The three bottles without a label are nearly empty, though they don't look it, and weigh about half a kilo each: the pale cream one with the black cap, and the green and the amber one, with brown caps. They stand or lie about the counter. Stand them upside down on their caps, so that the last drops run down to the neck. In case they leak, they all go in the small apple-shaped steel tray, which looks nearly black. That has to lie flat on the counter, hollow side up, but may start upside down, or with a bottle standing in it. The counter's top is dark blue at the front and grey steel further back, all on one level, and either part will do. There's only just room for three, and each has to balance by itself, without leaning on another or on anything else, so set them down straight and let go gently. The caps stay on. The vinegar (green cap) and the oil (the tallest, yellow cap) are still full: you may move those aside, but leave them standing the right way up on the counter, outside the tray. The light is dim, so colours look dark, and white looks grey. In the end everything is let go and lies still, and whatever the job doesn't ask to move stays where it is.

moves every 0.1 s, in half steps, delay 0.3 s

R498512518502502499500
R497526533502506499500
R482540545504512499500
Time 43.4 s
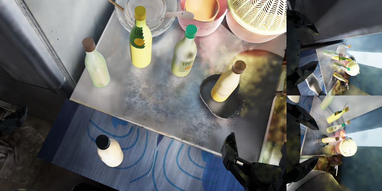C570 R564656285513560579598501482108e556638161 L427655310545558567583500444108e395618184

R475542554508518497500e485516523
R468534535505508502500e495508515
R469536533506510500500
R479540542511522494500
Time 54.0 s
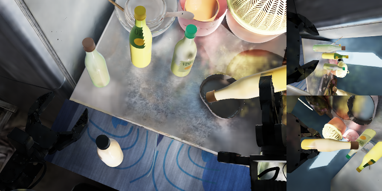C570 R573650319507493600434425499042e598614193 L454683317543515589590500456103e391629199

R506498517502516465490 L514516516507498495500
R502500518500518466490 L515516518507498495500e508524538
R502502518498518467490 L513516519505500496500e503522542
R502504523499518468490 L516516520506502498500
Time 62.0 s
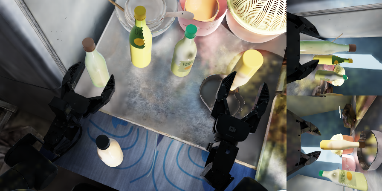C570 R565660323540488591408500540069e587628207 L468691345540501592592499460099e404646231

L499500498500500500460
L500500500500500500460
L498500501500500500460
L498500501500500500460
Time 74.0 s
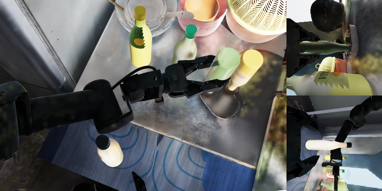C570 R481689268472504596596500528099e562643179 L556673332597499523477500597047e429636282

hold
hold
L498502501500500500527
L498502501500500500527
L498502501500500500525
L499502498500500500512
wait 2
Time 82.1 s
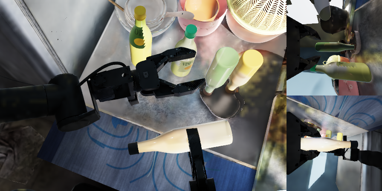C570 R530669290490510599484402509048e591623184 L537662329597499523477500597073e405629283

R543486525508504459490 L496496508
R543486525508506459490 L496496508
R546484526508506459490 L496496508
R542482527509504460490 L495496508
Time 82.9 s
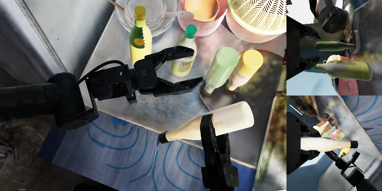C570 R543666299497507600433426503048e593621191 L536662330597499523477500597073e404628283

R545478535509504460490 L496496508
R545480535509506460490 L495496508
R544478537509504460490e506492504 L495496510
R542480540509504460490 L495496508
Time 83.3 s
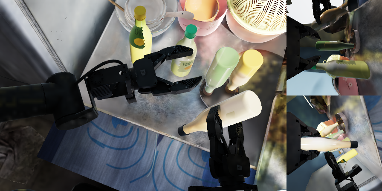C570 R549665304499504600414449502048e595619193 L536662331597499523477500597073e404628283

R546482538508506463490 L495494508
R531486525504504477490 L496494508
R526484524506502483490 L498494505
R524488525506502481490 L498494505
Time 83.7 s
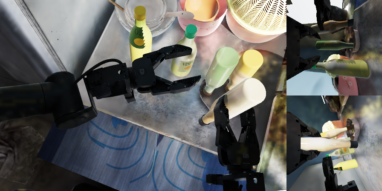C570 R555664311502501600403476502048e596618195 L535662331597500523477500597073e404628283

R526488529506504481490 L498494507
R517484522507502489490 L498494505
R514488516504502494490 L500496504
R514494514503502497490 L499498503
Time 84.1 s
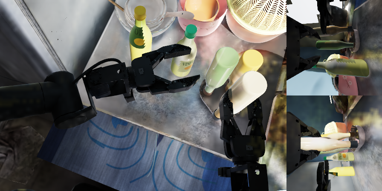C570 R559664315502500600400491502048e597617197 L534662332597500523477500597073e403628283

R512492515505502496490
R509490514505502496490
R511492513 L499500503
R511492513503500497490
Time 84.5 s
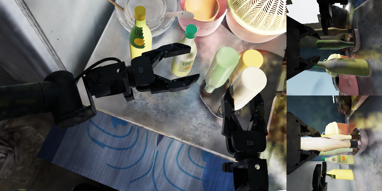C570 R560665317503499600400497503048e597617198 L534661332597499524476500597073e403628284

R511492513505500496490
R512488510
R509486507
R508484505
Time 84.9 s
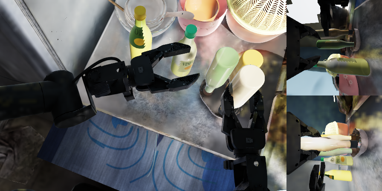C570 R560666319502499600400500502048e596618199 L534661332597499524476500597073e403628284

R508484505
R508484505
R506490504
R504496500
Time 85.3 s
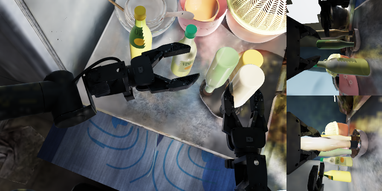C570 R561666320502498600400501502048e596618200 L534661332597499524476500597073e403628284

hold
hold
hold
hold
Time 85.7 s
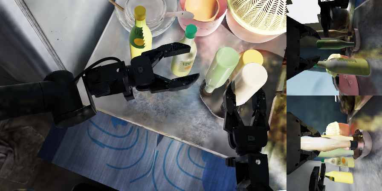C570 R561664320502496600400500502048e596618200 L534661332597499524476500597073e403628284

R500512500
R502522499
R497520499
R497520497
R497520497
R497520497
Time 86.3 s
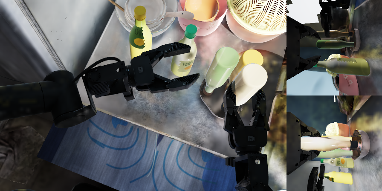C570 R562666320503496600400500503048e595620201 L534661332597499524476500597073e403628284

R497514497
R495514498
R495516498
R495516498
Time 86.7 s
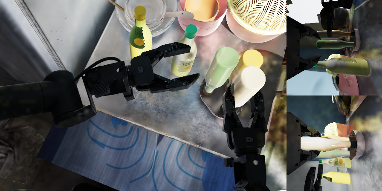C570 R562669320503496600400500503048e593621201 L534661332597499524476500597073e403628284

R497512497
R497510497
R495510498
R495508498
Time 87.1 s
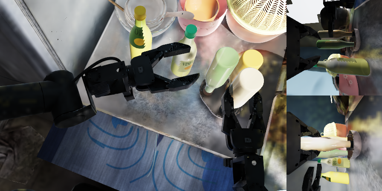C570 R562672320503496600400500503048e592623202 L534661332597499524476500597073e403628284

R496508495
R496508495
R496508495
R497508497
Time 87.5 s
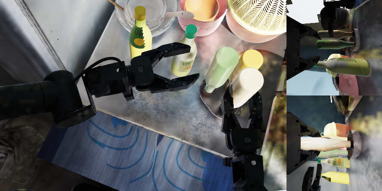C570 R562672320503495600400500503048e592623202 L534661332597499524476500597073e403628284

R499508496
R499508496
R499506498
R499506498
R499506498
R499506498
R499504498
R499504498
R499504498
R499504498
hold
R500504500498500501528
R500502500498500501528
R502500499500500500525
R506488504503502501511
R504490505
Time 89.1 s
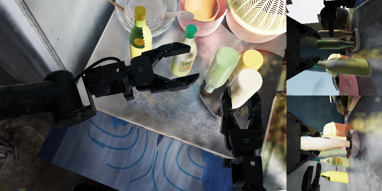C570 R562673320503496600400500503050e592623202 L534661332597499524476500597073e403628284

R501494502
R503496501
R503496501
R502490493
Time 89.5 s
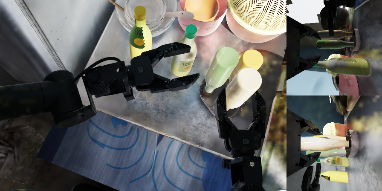C570 R561673320503497600400500503075e592623202 L534661332597499524476500597073e403628284

R500484483
R498472460
R496464442
R495460434
R495458434
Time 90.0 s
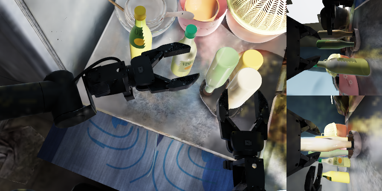C570 R562670318503496600400500503076e594621200 L534661332597499524476500597073e403628284

R496478461
R497498486
R497502497
R499504496
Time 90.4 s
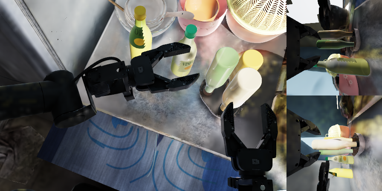C570 R562661306503496600400500503076e599613192 L534661332597499524476500597073e403628284

R499504498
hold
hold
hold
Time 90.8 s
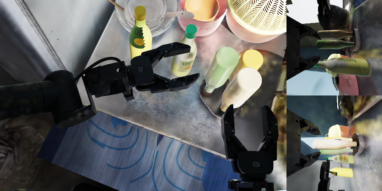C570 R561661305503497600400500503076e600612191 L534661332597499524476500597073e403628284

hold
hold
hold
hold
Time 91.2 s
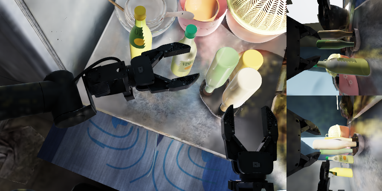C570 R561661305503497600400500503076e600612191 L534661332597499524476500597073e403628284

hold
hold
hold
hold
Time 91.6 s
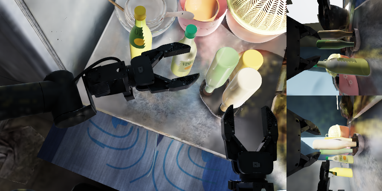C570 R561661305503497600400500503076e600612191 L534661332597499524476500597073e403628284

hold
hold
hold
hold
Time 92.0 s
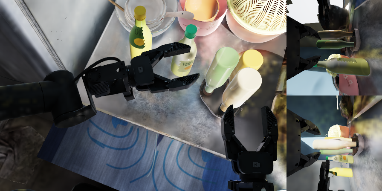C570 R561661305503497600400500503076e600612191 L534661332597499524476500597073e403628284

done
